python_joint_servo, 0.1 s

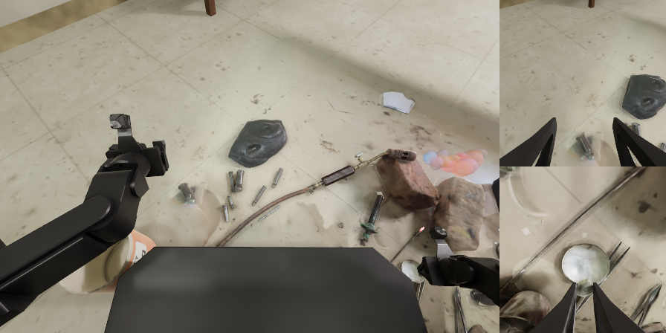R joints 7 58 49 -75 -70 -10 28, 271 -466 66, 8 0 -100, -2 -100 0, 17. L joints 9 -44 -47 116 41 55 -24, 520 269 329, 86 7 -50, 9 -100 1, 58. Torso joints 329. Base. Camera 219 27 765, 49 1 -87, 1 -100 -1
right.servo_j([0.129, 1.013, 0.852, -1.306, -1.230, -0.177, 0.484])
right.gripper.move(0.017)
left.servo_j([0.150, -0.771, -0.813, 2.017, 0.710, 0.965, -0.422])
left.gripper.move(0.058)
torso.move(0.329)
base.move(0.000, 0.000, 0.000)

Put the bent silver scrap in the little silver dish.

right.servo_j([0.122, 0.998, 0.858, -1.272, -1.219, -0.156, 0.473])
right.gripper.move(0.011)
left.gripper.move(0.059)
